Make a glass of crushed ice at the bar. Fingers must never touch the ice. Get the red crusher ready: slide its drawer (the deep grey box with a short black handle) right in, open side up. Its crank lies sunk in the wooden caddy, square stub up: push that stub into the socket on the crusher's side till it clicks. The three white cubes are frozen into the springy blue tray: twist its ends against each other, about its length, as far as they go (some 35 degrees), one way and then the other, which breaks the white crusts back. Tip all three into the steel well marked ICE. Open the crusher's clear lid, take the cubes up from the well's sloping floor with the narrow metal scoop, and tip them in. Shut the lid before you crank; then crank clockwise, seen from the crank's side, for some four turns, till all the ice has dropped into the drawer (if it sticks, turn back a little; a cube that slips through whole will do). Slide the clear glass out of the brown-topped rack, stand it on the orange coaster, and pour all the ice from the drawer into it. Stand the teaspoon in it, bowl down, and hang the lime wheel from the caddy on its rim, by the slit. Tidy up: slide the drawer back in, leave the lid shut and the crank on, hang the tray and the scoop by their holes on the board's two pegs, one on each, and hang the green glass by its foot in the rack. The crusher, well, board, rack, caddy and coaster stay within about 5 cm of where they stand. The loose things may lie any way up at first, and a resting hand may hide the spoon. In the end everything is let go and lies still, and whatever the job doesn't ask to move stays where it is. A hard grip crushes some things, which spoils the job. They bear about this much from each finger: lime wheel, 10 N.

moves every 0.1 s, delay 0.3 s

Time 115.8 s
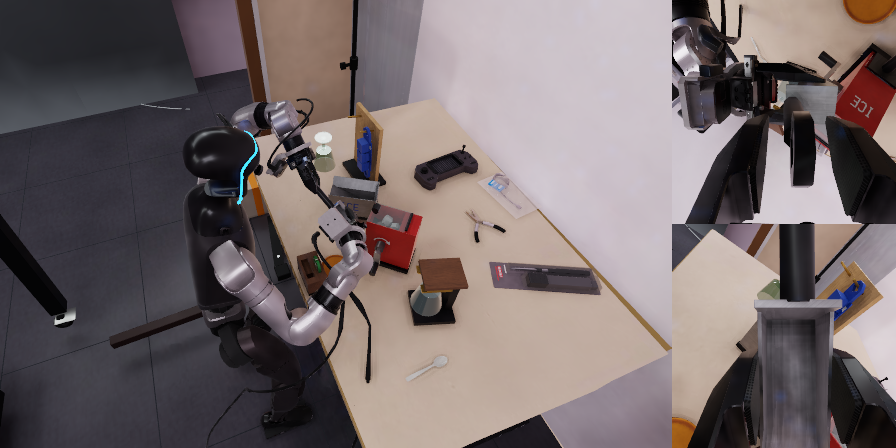C550 R505691417479520596577443529036e483703347 L487672425543569442511560579036e440661472

L498504508475495527500
L503510503470493533500
L505509502469492534500
L505506499469492533500
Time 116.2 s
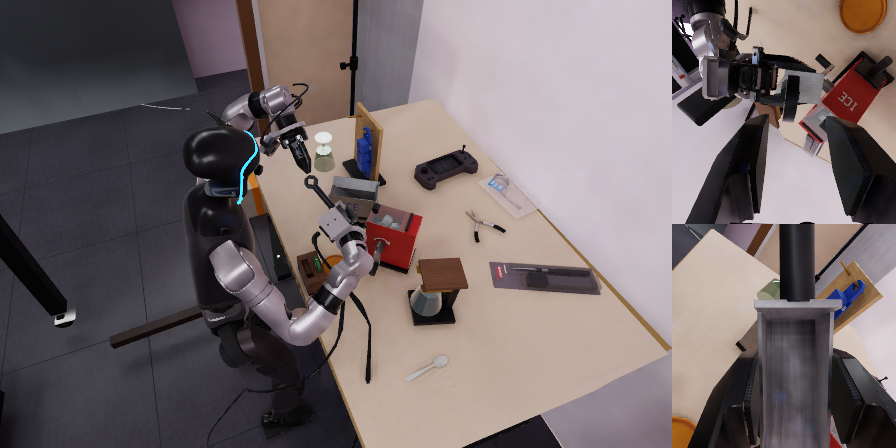C550 R505691417479521596577443529036e483703347 L484669430531565431493574567036e438660472

L505504499469491533500
R495500503503498515490 L506504498469491533500
R489502506505496530490 L506503497469491534500
R485503507507494541490 L507504496469491534500
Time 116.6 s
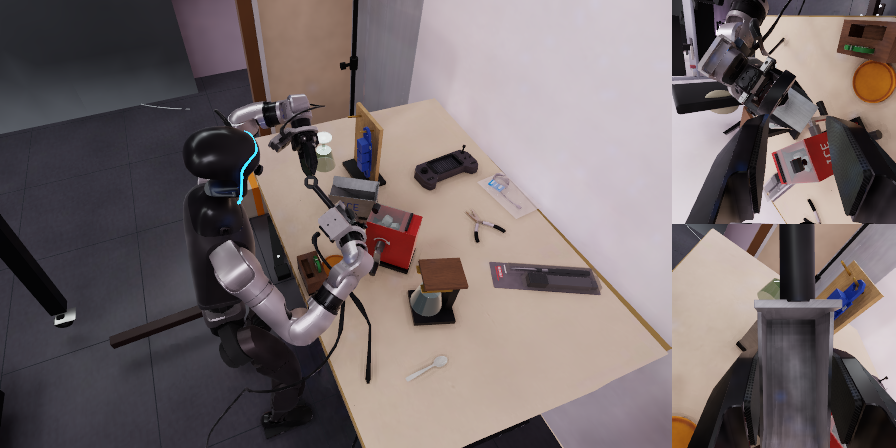C550 R505691417479521595577443530036e482704347 L486672431518549415459582539036e440664473

R485504507506494543490 L508505496470491534500
R485504507506494543490 L509506494470490534500
R484504507506493543490 L509506494471490534500
R488503505504495528490 L509506493471490534500
